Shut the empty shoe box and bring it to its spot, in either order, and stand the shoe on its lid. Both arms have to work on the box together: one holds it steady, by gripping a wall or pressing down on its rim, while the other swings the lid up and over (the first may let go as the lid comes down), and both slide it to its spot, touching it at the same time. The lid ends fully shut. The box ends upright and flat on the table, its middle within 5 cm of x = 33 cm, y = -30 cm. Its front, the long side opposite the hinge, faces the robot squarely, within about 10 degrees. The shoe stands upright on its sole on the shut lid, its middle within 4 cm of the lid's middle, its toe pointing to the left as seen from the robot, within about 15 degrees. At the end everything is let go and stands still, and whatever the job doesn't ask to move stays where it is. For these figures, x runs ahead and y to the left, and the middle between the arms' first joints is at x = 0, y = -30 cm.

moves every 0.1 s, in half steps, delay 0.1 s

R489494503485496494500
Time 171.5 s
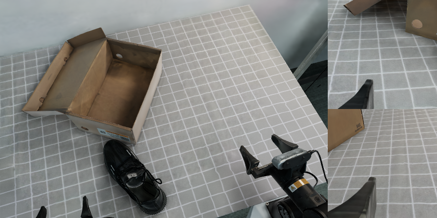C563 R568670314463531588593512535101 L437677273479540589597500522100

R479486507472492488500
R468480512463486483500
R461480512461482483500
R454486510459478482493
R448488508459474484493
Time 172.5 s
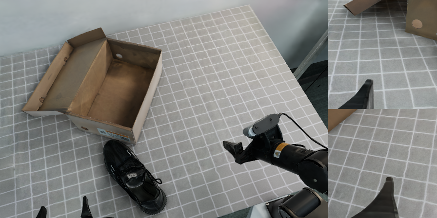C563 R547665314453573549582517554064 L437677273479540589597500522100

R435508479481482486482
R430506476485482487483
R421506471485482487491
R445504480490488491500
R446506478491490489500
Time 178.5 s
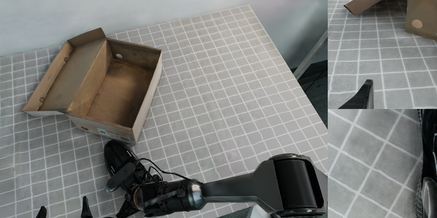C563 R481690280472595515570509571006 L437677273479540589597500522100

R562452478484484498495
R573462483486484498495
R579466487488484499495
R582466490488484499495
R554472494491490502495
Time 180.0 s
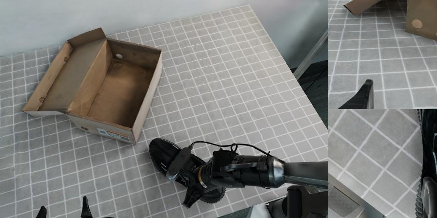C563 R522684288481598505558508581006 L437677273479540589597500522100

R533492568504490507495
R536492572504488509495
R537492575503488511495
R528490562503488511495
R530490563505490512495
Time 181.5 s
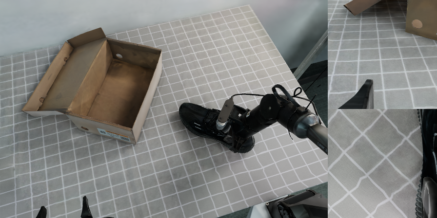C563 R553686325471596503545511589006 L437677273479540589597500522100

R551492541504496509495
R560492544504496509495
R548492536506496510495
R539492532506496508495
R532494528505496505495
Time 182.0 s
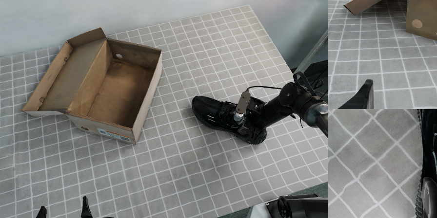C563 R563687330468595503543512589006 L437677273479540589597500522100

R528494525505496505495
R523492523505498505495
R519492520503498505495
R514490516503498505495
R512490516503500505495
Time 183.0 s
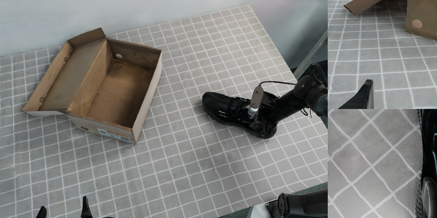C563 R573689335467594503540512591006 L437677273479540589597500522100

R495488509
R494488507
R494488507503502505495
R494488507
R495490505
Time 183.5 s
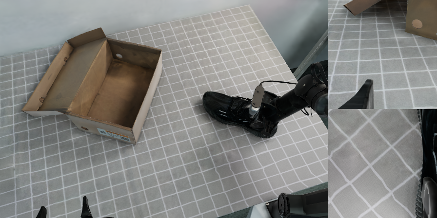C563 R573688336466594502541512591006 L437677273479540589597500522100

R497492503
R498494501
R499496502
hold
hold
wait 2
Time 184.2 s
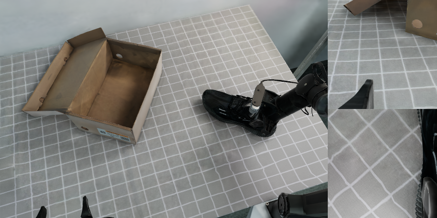C563 R573687336465594503541512591006 L437677273479540589597500522100

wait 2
R500512500
R500522500
R500526500
R500526500
R501522498498500499529
R501518498498500499529
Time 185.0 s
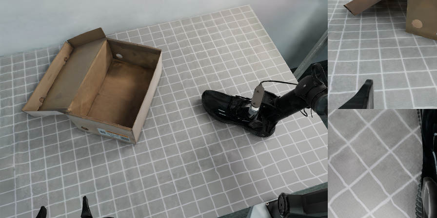C563 R573689337465593505540510591013 L437677273479540589597500522100

R501514496498500499521
R502516494
R504516493
R504516493
R502516492
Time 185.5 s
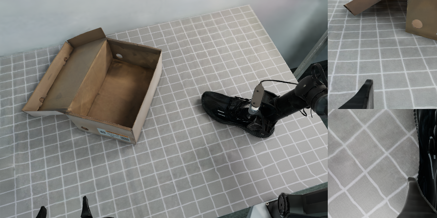C563 R572689337464593506540510591034 L437677273479540589597500522100

R508482494
R514450496
R514444496
R517428492508490494500
R518420488518480488500
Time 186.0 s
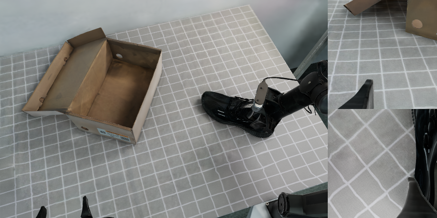C563 R574683337465593505540510591034 L437677273479540589597500522100

R515436492518482488500
R503444497518476488500 L491492510494494492500
R491446502518470487500 L482482520488488482500
R473446509519460485500 L474470532488482478500
R458450515519456485500 L471462542489480474500
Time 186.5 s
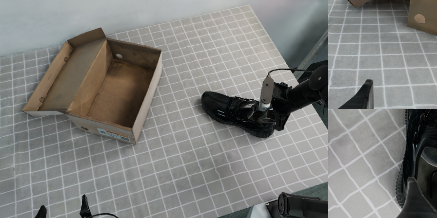C563 R574672338471595513524494597034 L436676275479548585596495527100

R443460523517454484500 L472464548489480474500
R434466527516454486500 L473466551487478473500
R425474529514454487509 L478470554489478472493
R423480530512456489509 L480474555489478474493
R445486524509470492500 L489484540490484483500
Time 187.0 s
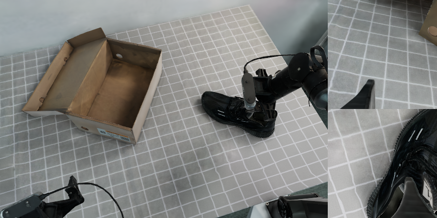C563 R560666344474596515491482598042 L430670285477560577589482541095

R445488524509470492505 L491488539488484484490
R437488526509468490505 L494492544487484482491
R444488522507470490500 L495494538488486484495
R438488520509470490506 L498494543488484482490
R434490521509468490506 L501494546487484482491
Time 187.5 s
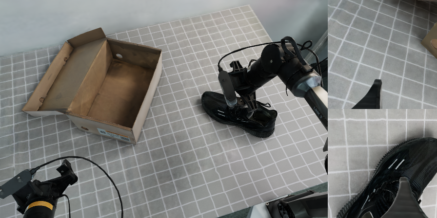C563 R548664349476596516471477593050 L429667293476568570582476551082

R441492518509472490500 L503496542488484484495
R435492517509470490505 L506496545487484486490
R430494520511468491505 L509498550487480486490
R439494518511470491500 L507498548489482488495
R433496516511470491500 L509498548489480488492
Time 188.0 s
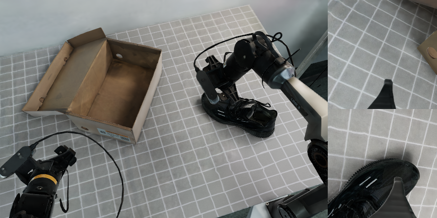C563 R533663353477596517450473583057 L430666303476576561572472563069

R427496517513468491500 L512500553489478488492
R435496515513472491500 L514500548490480491495
R434498514515470492500 L515502548490478491500
R427498517517470490500 L517502551490476491500
R435498515515474492500 L516504546490478493500
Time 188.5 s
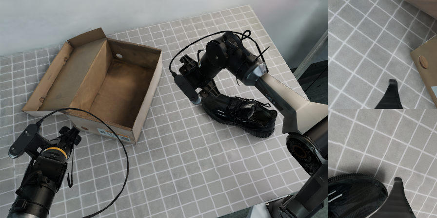C563 R519664357478595521433470568057 L433665313474581553561471574061

R432500514515472492500 L518504547490476493500
R427500517517470492500 L521506550490474493500
R437498515517474492500 L519506543491478493500
R436500513519472493500 L521508543491476495500
R434498512519472493500 L521508543493476496500
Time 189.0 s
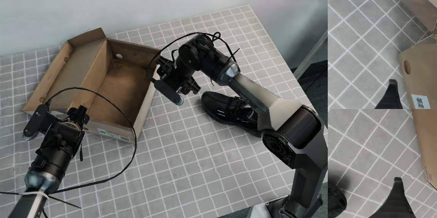C563 R505666359477594526420467551057 L438665324471585544547472584061

R435498515518474495500 L521508541493476496500
R456496510513482498500 L513508527494484498500
R464494509511486497500 L510506522494488498500
R467492507511488497500 L511506520494488498500
R468492510511488497500 L511506520496488499500
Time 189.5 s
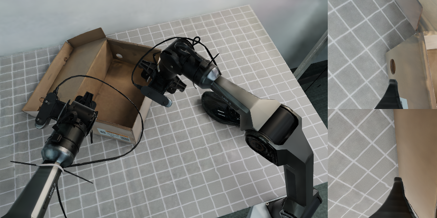C563 R495667362476592530414465537057 L441666331468586539537473589061

R472494504509488496500 L513508514496488499500
R477494502507490498500 L511508512496490499500
R481494501507492498500 L509506511496492499500
R483494501507494498500 L507504510496492501500
R483494501507492498500 L507506510496492501500
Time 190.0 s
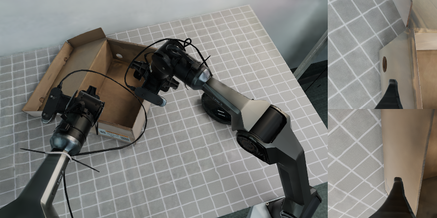C563 R490667362474591532411465530057 L443666334467587537531473591061

R482494503507492498500 L508506509496494499500
R489492503505494497500 L505506504
R496492501 L504504501
R501492498 L502506499
R501492498 L502506499
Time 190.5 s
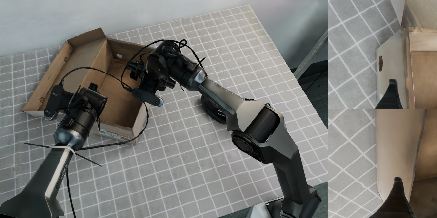C563 R487668363474591533410465526057 L443666336467587536529473592061

R501492498 L502506499
R501492498 L502506499
R501494498 L503506497
R501496498 L502504499
hold
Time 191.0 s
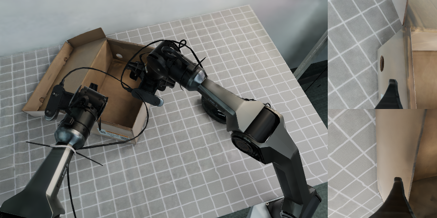C563 R487667363475591534410465525057 L443667336466588535528474592061

R500496500
hold
hold
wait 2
R503528497499502502500 L503528497
R505558495 L504558495
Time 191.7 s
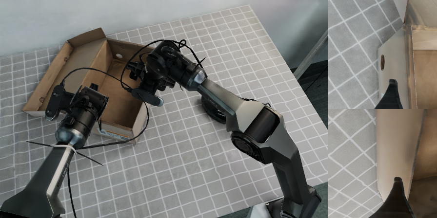C563 R488668362475591533409466525057 L444667335466588534528475593061

R503552497 L504554495
R498544501503504505493 L502550501501502502489
R497536503505504505493 L499544504501502502489
R495524503505502505486 L498534506501502502484
R495514505503502505489 L496522505501502502489
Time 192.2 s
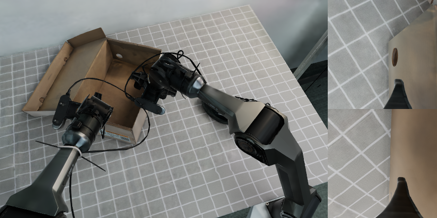C563 R489679361476591533410466526046 L445678334466589532526476594047

R495500503503502505464 L497510503503504503467
R495496503501502502469 L497504503503504503472
R498498501501500502483 L497502503501504502484
R498498501 L497500503
hold
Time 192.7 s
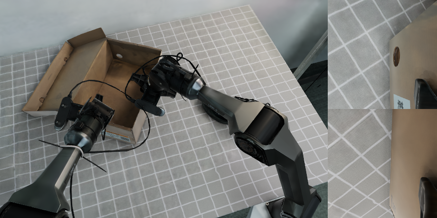C563 R489680362475591534410466526012 L445679334466588533527476593014

hold
hold
R502498486498506501500 L497500497499508502500
R506500471492512500500 L496500491498512501500
R516502444484522498500 L496498484495524503500
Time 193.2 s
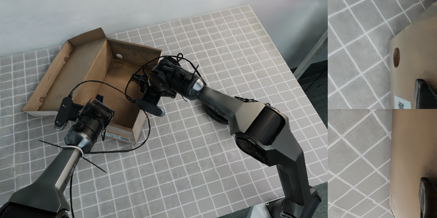C563 R489680360476591534410466528012 L444680334466588533530476592014

R522502423478528496500 L496496478493532504500
R520502437480524496500 L499496483493526502500
R523504434479524494500 L501498484494526500500
R527508427477526493500 L503496482494528500500
R531510413473532494500 L505496481491534502500
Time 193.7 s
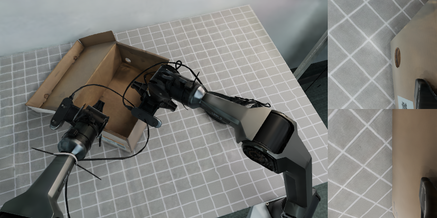C563 R491679349480594528416468545011 L443680331470589535548482586014

R533510407468534495500 L505496481491536504500
R531512407468536495500 L507496483493538504500
R531512407468536497500 L509496484493538504500
R529512406468534497500 L512496487495536505495
R528514408468534497500 L515496490495536505495
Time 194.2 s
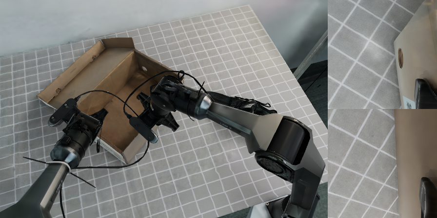C563 R494679332483597517430476567011 L444680327476590536569490571013

R525512412467534499500 L519494491495536505500
R520508416470534502500 L524496494495538505500
R517504418472534504495 L528494496497538503500
R514504423474532505495 L530494496497536503500
R512504443480524503500 L526494497499526502500
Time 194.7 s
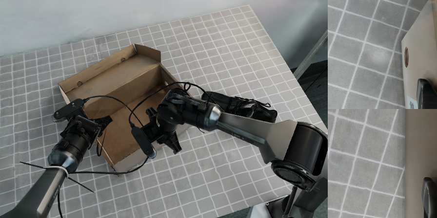C563 R498680317482598503448489585004 L447681325480591537585497552010

R507504454482522503496 L521494498499522502500
R506506458484520504500 L521494498499522502500
R505504460484518504500 L520494497499520502500
R502504463486516504498 L516498494498516501500
R502504471489512503498 L512498493498512501500
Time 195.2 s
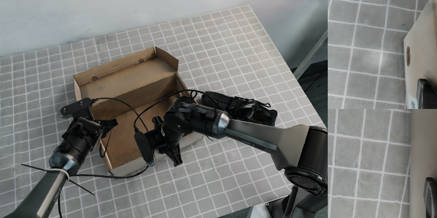C563 R499680310480598498459493591003 L450680326483591539591500541010

R501504473491510504498 L512498493498510499500
R501504473491510504498 L514498494498510499500
R502506471489512503498 L514500494498512501500
R501506469489512503498 L514500494498512501500
R500506471489512501498 L514500494498512501500
